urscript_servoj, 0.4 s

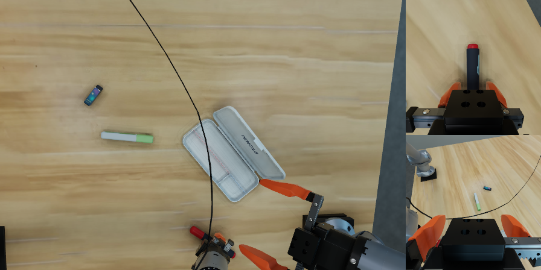R joints 38 71 -69 45 26 -23, 173 -138 317, 21 73 -65, 95 -31 -4, 91. L joints -87 138 -108 50 -6 37, -13 -121 13, -12 -17 -98, -81 59 -1, 39. Camera 341 -15 734, -12 -11 -99, 0 -99 11
servoj([0.6696, 1.2359, -1.1965, 0.7771, 0.4513, -0.3955]) # right
rq_move(0) # right
servoj([-1.5208, 2.4039, -1.8782, 0.8784, -0.1088, 0.6462]) # left
rq_move(147) # left

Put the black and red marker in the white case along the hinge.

servoj([-1.5205, 2.3984, -1.8718, 0.8786, -0.1086, 0.6465]) # left
rq_move(237) # left
